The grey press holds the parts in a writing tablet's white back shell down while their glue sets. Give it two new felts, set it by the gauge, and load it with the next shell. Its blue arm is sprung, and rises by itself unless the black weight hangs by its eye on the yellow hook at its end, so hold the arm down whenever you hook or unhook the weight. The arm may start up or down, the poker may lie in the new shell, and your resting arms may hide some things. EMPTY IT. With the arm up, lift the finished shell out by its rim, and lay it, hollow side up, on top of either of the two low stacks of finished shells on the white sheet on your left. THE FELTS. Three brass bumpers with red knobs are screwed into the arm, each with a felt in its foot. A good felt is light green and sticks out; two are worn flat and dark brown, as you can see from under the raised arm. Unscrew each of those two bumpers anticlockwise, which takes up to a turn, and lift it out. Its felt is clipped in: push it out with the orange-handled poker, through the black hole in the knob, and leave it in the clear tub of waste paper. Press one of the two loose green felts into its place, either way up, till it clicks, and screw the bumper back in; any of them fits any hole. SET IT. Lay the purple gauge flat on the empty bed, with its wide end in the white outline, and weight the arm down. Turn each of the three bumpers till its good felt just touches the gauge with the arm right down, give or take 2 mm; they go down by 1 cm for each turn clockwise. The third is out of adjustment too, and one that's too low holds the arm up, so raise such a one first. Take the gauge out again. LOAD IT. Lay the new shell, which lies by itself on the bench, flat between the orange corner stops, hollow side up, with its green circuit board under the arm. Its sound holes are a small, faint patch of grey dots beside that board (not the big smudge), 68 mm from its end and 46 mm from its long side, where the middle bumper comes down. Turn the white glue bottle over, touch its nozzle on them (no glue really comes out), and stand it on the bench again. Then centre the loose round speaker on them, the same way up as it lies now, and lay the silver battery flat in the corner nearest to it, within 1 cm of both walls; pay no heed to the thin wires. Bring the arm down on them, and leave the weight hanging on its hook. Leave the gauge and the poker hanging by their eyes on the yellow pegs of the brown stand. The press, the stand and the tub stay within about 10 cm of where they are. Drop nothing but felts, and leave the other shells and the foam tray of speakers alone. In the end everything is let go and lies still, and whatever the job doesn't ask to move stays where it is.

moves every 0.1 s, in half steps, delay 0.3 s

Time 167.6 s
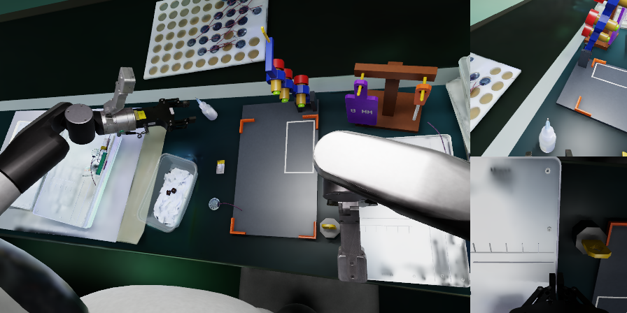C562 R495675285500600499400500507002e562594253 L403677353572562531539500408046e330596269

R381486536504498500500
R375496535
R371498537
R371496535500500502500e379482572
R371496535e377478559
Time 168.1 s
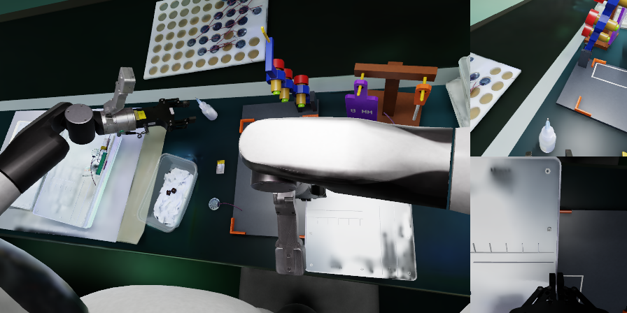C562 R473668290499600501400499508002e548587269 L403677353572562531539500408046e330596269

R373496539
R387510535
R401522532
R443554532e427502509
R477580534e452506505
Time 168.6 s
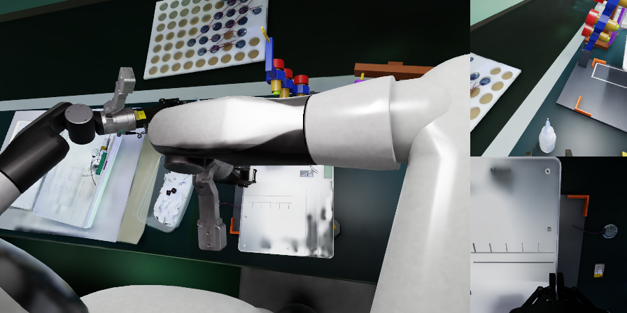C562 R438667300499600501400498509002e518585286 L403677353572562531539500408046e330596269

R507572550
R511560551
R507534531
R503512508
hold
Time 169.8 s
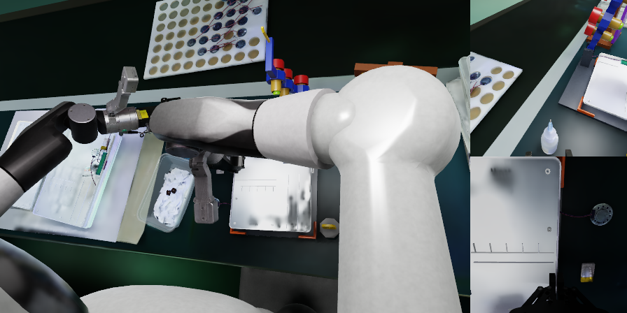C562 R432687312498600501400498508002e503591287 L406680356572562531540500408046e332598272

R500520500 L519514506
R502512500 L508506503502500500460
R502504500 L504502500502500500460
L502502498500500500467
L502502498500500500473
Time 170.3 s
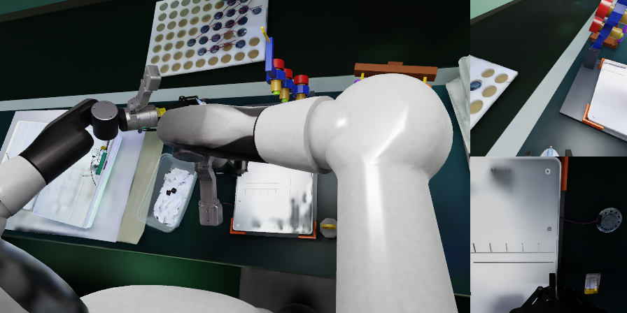C562 R432691312498600501400498508002e502594287 L413685358572562531539500408033e337602276

L502502500500500500473
L502500500500500500473
R500500500500500500514 L500500498
R500496500500500500514
R500496500500502500510e498488502
R500496500e496488502
R500494500
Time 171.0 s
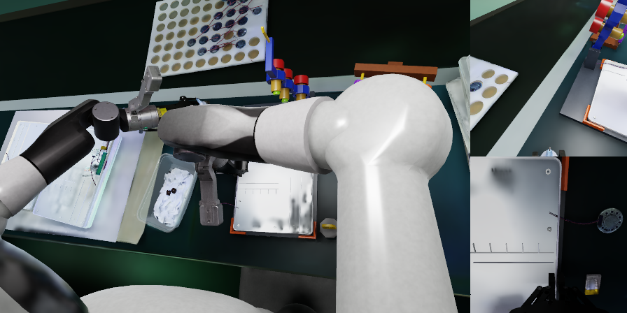C562 R432691312498600501400498508008e502594287 L413685358572562531540500408028e337602276

R498496498
hold
hold
hold
hold
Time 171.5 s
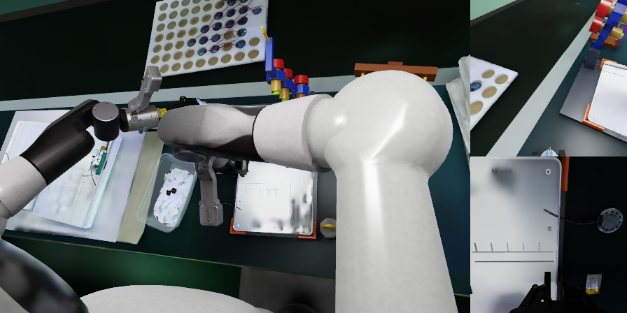C562 R432691312498600501400498509014e502592287 L413685358572562531540500408028e337602276

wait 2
R500476500 L500484500
R500452500 L500466500
R504442498493508511533 L508446495501502492490
R507444491482516522533 L517438486503506486490
R517448484468530539522 L532426459505512473490
R518448476459540552505 L548414437506518461490
R530452475455546557500e634530456 L549418425506520457490
R529452473455546557500e627538441 L549420425508520457490
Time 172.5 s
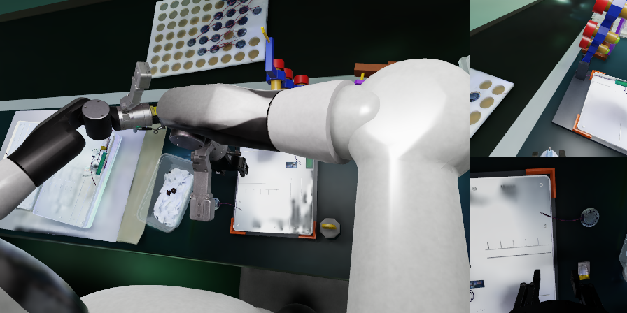C562 R432679309486599491402487518044e512589286 L415675354578556529536498407028e334599273

R538452476457546557500 L549420423506518457490
R536452474460546558500 L549420423506518457490
R542454478457544557500 L549420423508520457490e496524482
R544454478458542559500 L549420423506520457490e501528486
R549456489456538559500 L549418423506518457490
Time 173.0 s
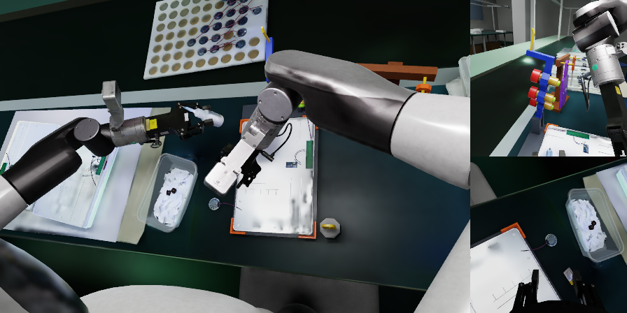C562 R436664302431568474435458563046e541598273 L428653335597520516518493402028e329600267

R554458493454534561500 L551418423508518457490
R561456508452530561500e522554436 L551418423506518457490
R570454517452526563500e509556445 L550418421506520455490
R573448529454524565500 L529452453503512474490
R574444535454524563500 L511486485501504492490
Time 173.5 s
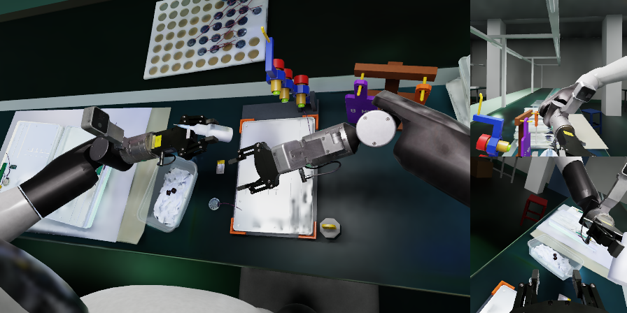C562 R448646299401503488488472595046e558609253 L442630313597477498497497400028e330606265

R542474520475514535500 L500496502
R512504501495504507500 L500496502
R504504502 L500496502
L500496502
hold
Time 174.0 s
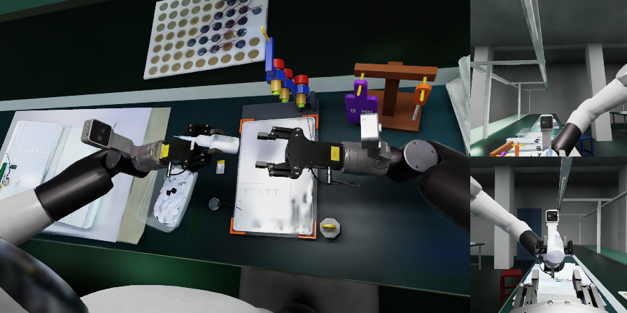C562 R461635305408462508508500600046e558617245 L445624307594466492492499400028e332609266

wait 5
R476486502
R450470505
R446464501
R458470498
R466476499
R466478499
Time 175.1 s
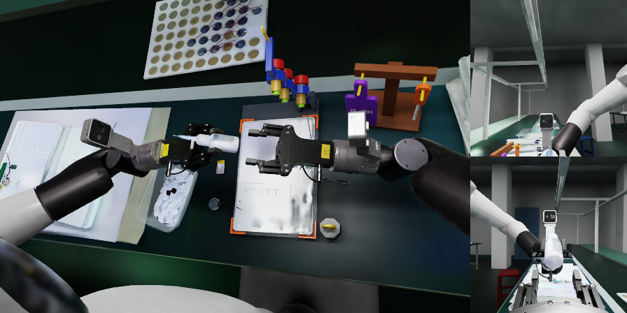C562 R456633306408463509510500600046e558617246 L445623307594466492492500400028e333609266

R478486498500498502460
R492494497500498502460
R498498498500498500467
R498498500500500500473
R498498500500500500473
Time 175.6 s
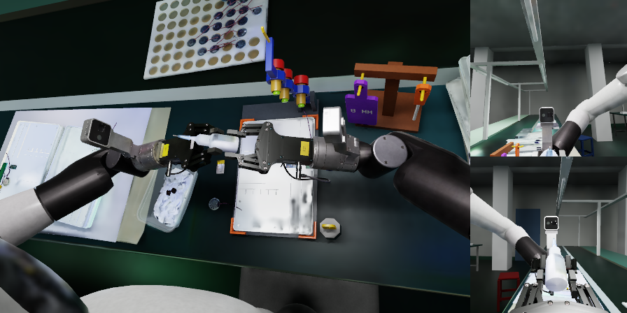C562 R449628306408462508509499600028e557617249 L445623307594466492492500400028e333609266

R498498500500500500473
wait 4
L500500500500500500519
L500500500500500502519
L500500500500500502516
hold
hold
hold
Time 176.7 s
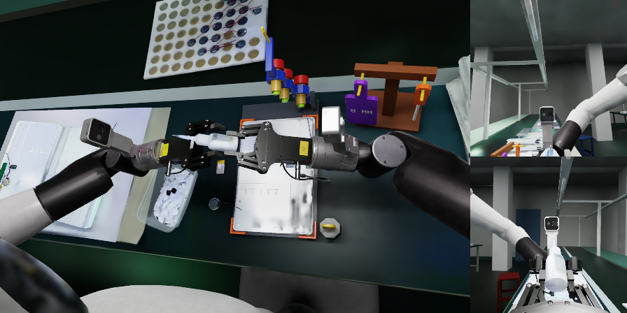C562 R449628306408462508509499600028e557617249 L445623307594466492492500400044e332609266

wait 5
R520514498 L466512503
R540526496 L434524505
R553532503505502473490 L419534512
R555530505513502450490 L419532510
R554518513524500435490 L452520507
R542520514527496425490 L486510505
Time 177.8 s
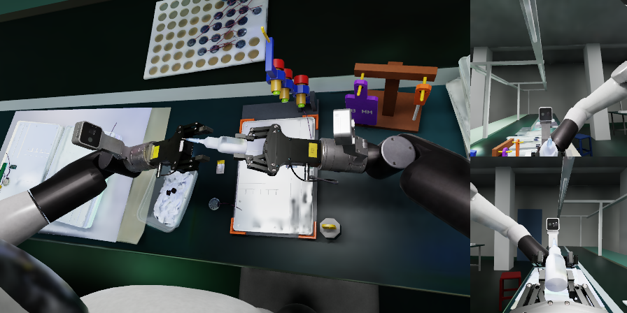C562 R453631305406466507508499600028e558615247 L437626307594466491491500400046e331608264

R530518521529494425490
R522520522531490425490e510460501
R512524523531488425490e498474516
R506522523531488429490
R500526520531488427490
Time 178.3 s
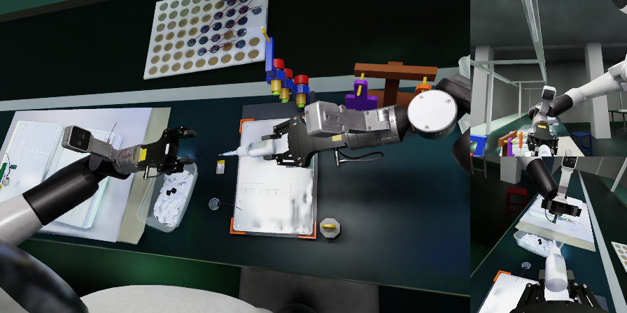C562 R464643308407536501492475596028e566598244 L429629308594466492492500400046e329607262

R498528518531488427490
R494528517533488428490
R494532517533488426490
R493532515535488426490
R491534515537488428490e403452596
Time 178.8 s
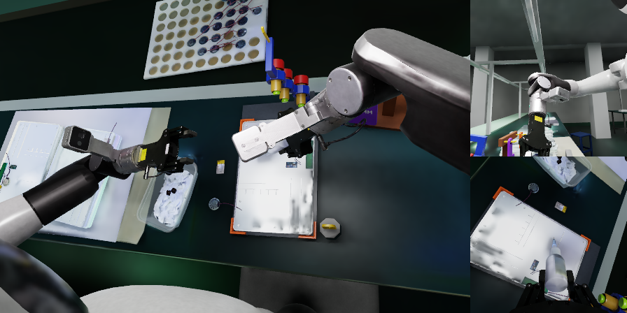C562 R467652314446583511465466587028e561591254 L429629308594466492492500400046e329608262

R493536513537488428490e377442597
R493538511537488428490
R492520505522492458490
R492504501505494487490
R501498506
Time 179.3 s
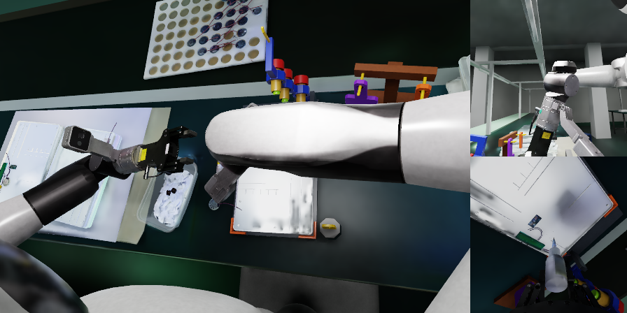C562 R469662319507592539438473574028e541580276 L429629308594466492492500400046e329608262

hold
hold
hold
hold
R502516500
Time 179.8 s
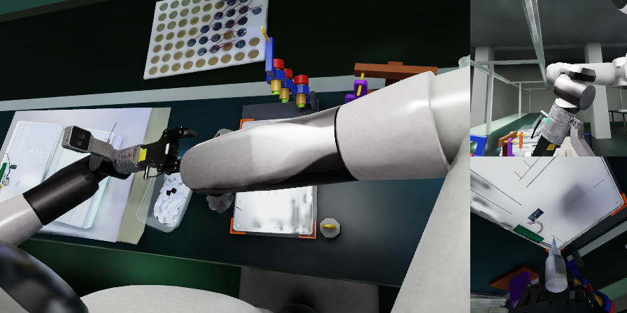C562 R467663319516588545433477570028e529576282 L429629308594466492492500400046e329608262

R502532500
R500530498
R500520498e490492503
R498514502e488484503
R500512504
R502510504
R502508502
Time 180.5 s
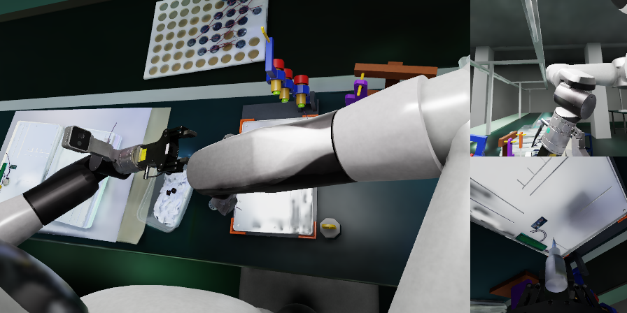C562 R468668319516588544433477571028e528577282 L429629308594466492492500400046e329608262

R502508502
R502508502
R502508502
R502508502
R502508502
R502508502
R502508502
R502508502
R502508502
R502508502
R502508502
R502508502
R502508502
R502472502498500504490
R502438502497500508490
R496430498485504536490
R493444493474506559490e626520429
R501452490467510570490e630544411
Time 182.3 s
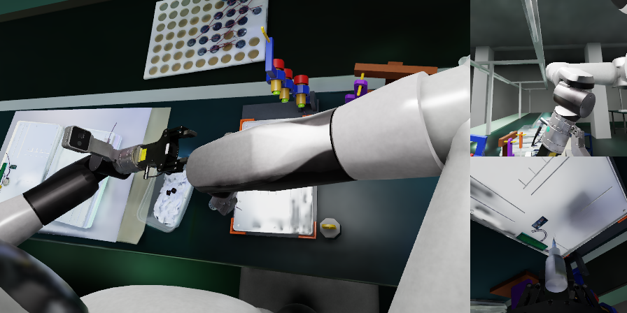C562 R468666319515589543433477571028e530576281 L429629308594466492492500400046e329608262

R501452490469510571490
R505454493469512573490
R505456491469512571490
R507458493469512571490
R505460491469510571490
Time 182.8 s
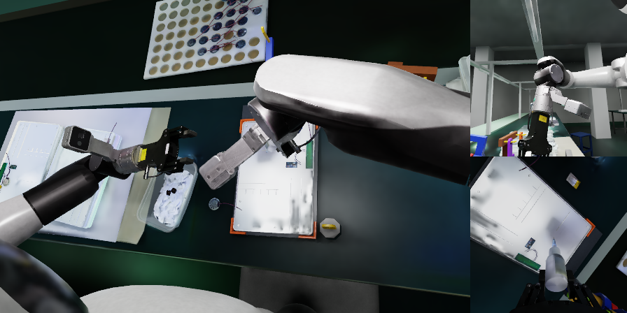C562 R464650314458589516455464582028e556583262 L429629308594466492492500400046e329608262

R505464491471512571490
R501466490471512571490e516554454
R495470486471510571490e507558465
R488474483471510571490
R474480482471510571490
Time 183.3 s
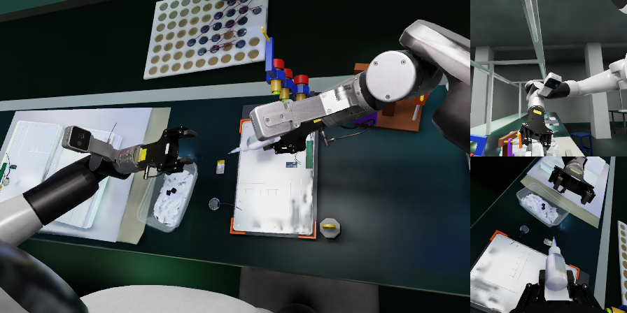C562 R463638311414551502483467593028e566593247 L429629308594466492492500400046e329608262

R460482484471510571490
R442490482471506571490
R430494481471502573490
R452502485482498542490e453578509
R481510490493498511490e481536494
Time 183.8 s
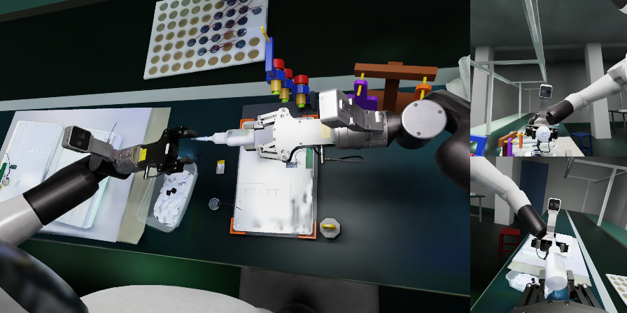C562 R455627308402480506508490599028e563609244 L429629308594466492492500400046e329608262

R502500504
hold
hold
hold
L528486495
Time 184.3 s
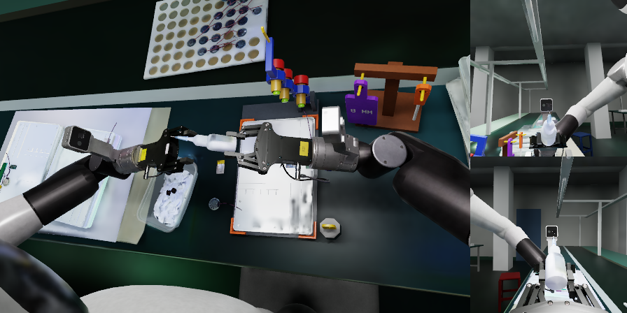C562 R449628306408462508509500600028e556620246 L429629308594466492492500400046e329608262

L558474492
L563468490
L555474490
L545480491
L539482492
L522490496500500498460
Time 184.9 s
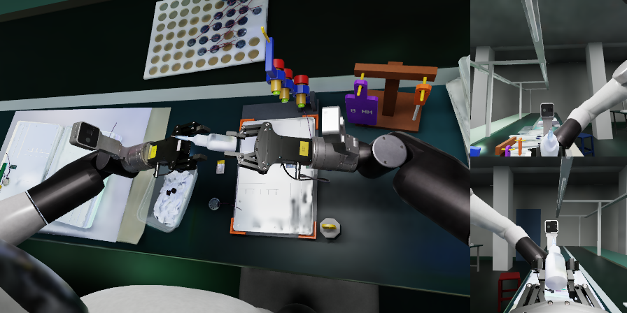C562 R449628306408462508509500600028e556620246 L439625308594466493492500400046e330608264

L508496497500500498460
L502500498500500500468
L502502500500500500473
L502502500500500500473
L502502500500500500473
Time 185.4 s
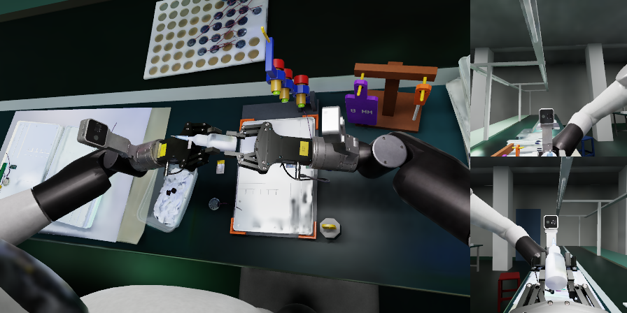C562 R449628306408462508509500600028e556620246 L445622307594466493492500400029e332609265

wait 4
R500500500500500500519
R500500500500500500519
R500500500500500500516
R500500500500500500505
hold
hold
hold
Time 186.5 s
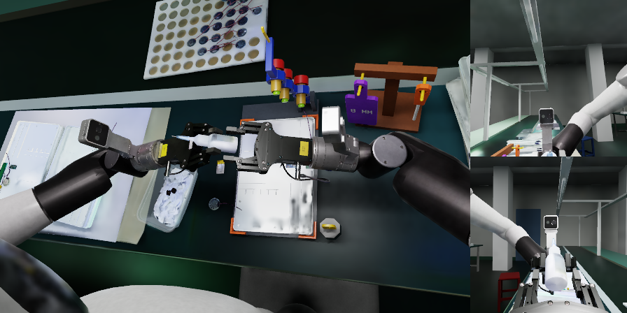C562 R449628306408462508509500600045e556620246 L445622307594465492492500400029e332609265

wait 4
R530520499 L487498507498498504490
R560540496 L473498513499498508490
R536564498498498478494 L462532542496490522490
R495572494498492458494 L459568570494484539490
R457568492502486441500 L452584583494480545490
R433570491503484429500 L452582583496480543490
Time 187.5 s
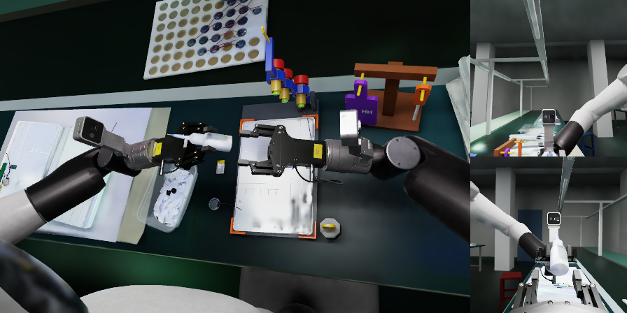C562 R455636305406468507507500600045e557619245 L441626310596473496495497400029e330606264

R422564488505486425500e492474539 L454582581494480543490
R420564484505486427500e477484551 L454580581494480543490
R418562482507486429500 L454580581494480543490
R418564480509486427500 L454580583494480543490
R417562478511486427500 L456578581494482543490e516510519
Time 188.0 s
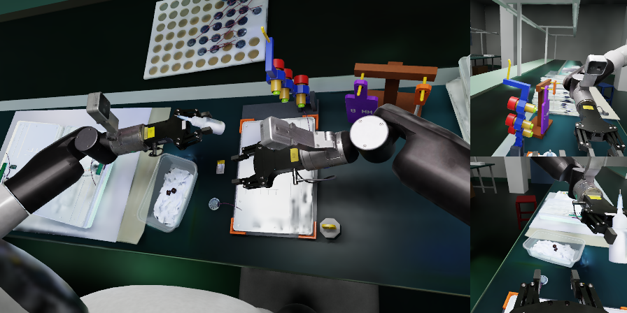C562 R441655302403525496495500600041e556612252 L430647329599511512513493401029e328601264

R417564476511486427500 L456578581494480543490e521514524
R415562476513488426500e333488599 L460578578496480539490
R417564478515490426500e301486580 L461578574496482539490
R442534480508494461500 L479566546498488524490
R475506490503496492500 L498552518501496508490
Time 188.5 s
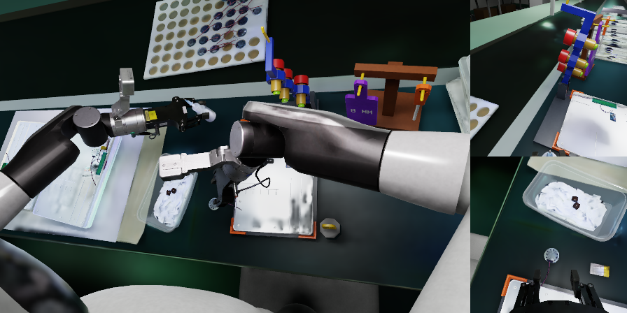C562 R423675297444582492486501599041e535608274 L417670350582550527533496406029e331602268

R505502508 L502542502
R505502506e499484506 L502526498
R502502504e499484506 L502510500500500500519
R503500508 L502504500500500500519
L502502500500500500516
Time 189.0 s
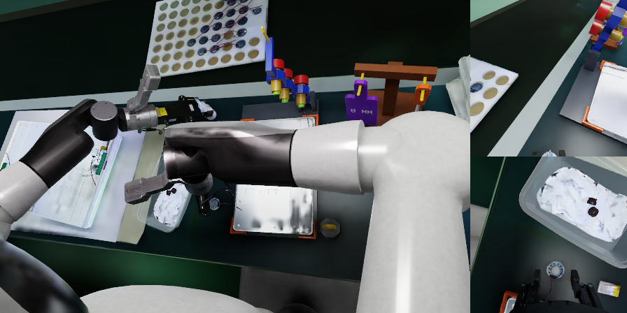C562 R414681293465594494483500598041e513607283 L413684358572562532540500408029e336605274

hold
hold
hold
hold
hold
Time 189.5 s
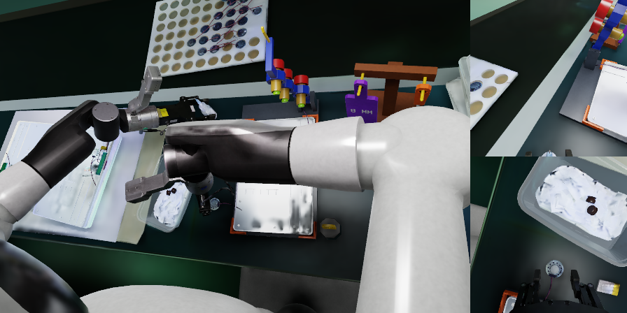C562 R414681294466594494483500599041e513605284 L413685358572562532540500408046e337606274

hold
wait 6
R500528500
R498554500
R502556496
R502542496
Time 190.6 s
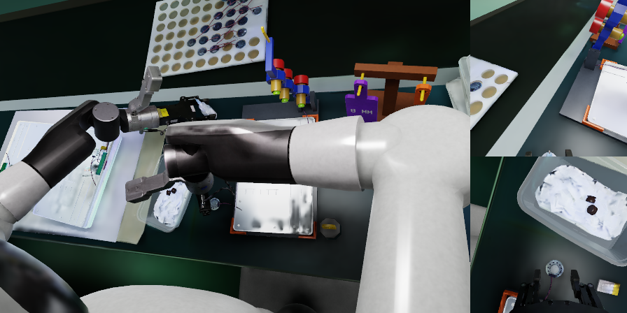C562 R414683295465594495483499599041e512606284 L413685358572562532540500408046e337606274

R500528498
R500520498
R500510498
hold
R502504498
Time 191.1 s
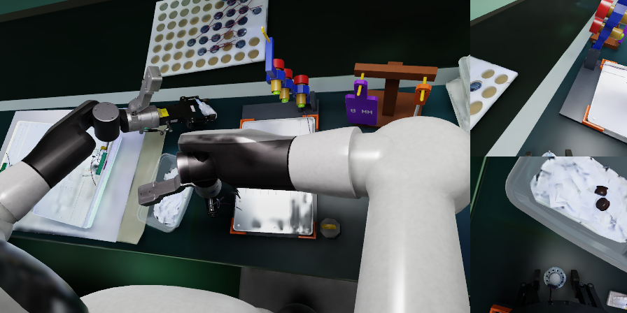C562 R414692294466594494483500599041e511609283 L413685358572562532540500408046e337606274

R502504498
R502504498
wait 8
R502504498500500498460
R502504498500500498460
R502504498500500498473
R502502500500500500473
R502502500500500500473
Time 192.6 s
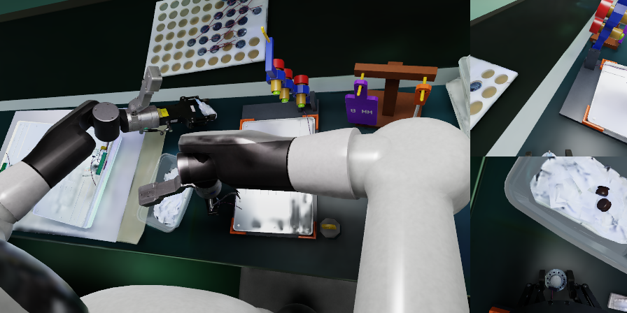C562 R414693294466594495483499599028e511610282 L413685358572562532540500408046e337606274

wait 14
R502486498 L479482492
R502468498 L458464482
R511456507500502502490 L447458477502492500494
R520456514498504502490 L453460473502484500494
R560466532497516506490 L479478454504464500500
R589470547497524510490 L504490439508446501500
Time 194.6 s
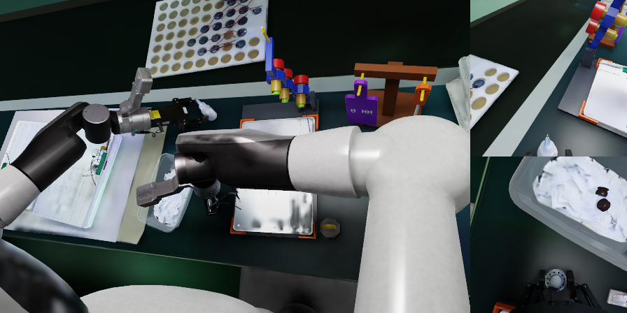C562 R414688294466594495483500599028e515608282 L407680355571561534542501409045e332602268

R608484557497528510490 L534500422504448500500
R606488554499528510490 L553502424502452498500
R608494552499528506490 L567504427500452498500
R606496552499528506490 L577506426500450496500
R602496558500530500490 L580512416497446492500
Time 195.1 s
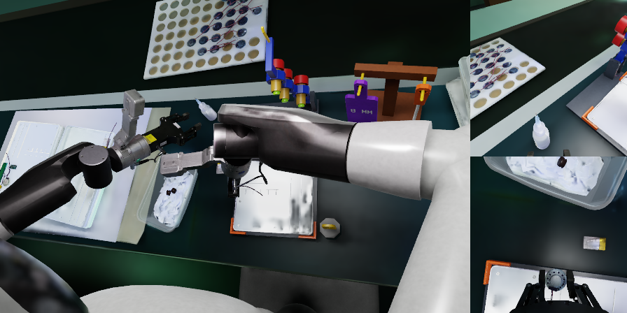C562 R436683305459591500502501600028e533606276 L407676343548558566578507437041e325601257

R601496562501532494490 L575522406493440491500e584636520
R588506576501528488490 L534532396489442489500e571622487
R581516586498526484490 L493538388487446487500
R544508554501514490490 L485526433489472495500
R510498519 L503514474494494497500
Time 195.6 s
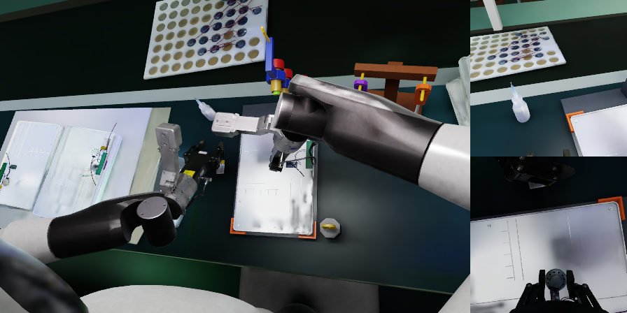C562 R461684320463592510528501596028e547604268 L419680324509559581599503487041e335619260

R498496502
R498496500
R498496502
R498496502
R498496502
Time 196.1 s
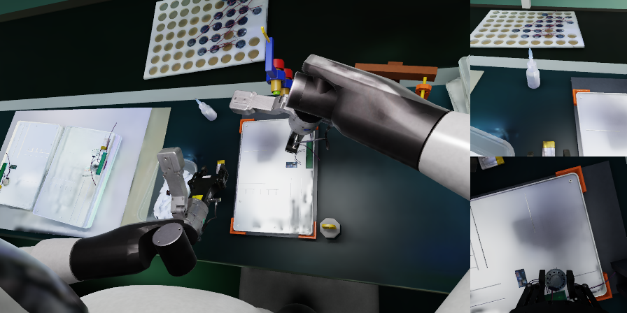C562 R467685327468594512534500594028e546603269 L417683315500562578600500500041e340630254

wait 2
R498514500
R498530500
R502532498
R502524498
R500512500498502500514
R500506498498502500511
R502504498500500500509
hold
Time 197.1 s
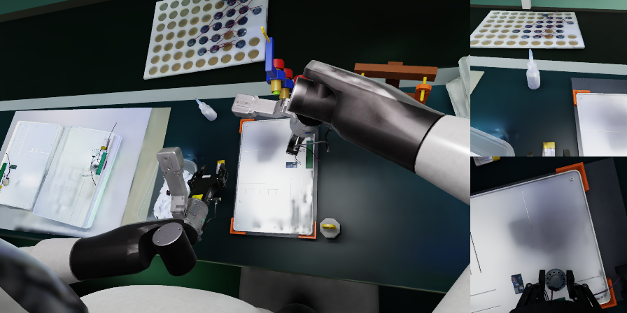C562 R467690328467594512534500594029e545605269 L417683316500562579600500500041e340630254

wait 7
R506488497 L500528516500500500493
R510472495 L501556532500500500493
R513460487500488498506 L497548526500498502495
R512456481502476498506 L497526514e508518483
R518456460505450493500 L501510506e504514478
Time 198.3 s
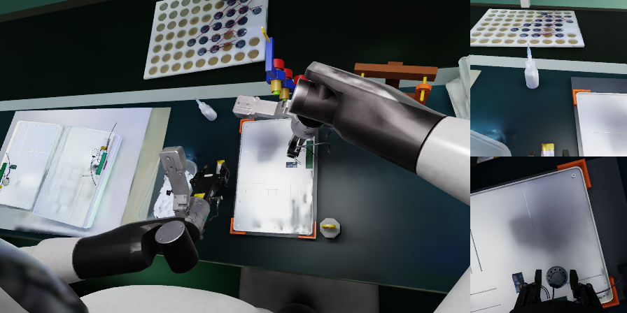C562 R467689327468594512534500594038e546604269 L418687318501562579600500500037e341630254

R522458441507430491500 L500508496
R524460437507424489500
R526462437505424489500
R524462437505422489500
R524464437507422489500e508464495 Le500508478
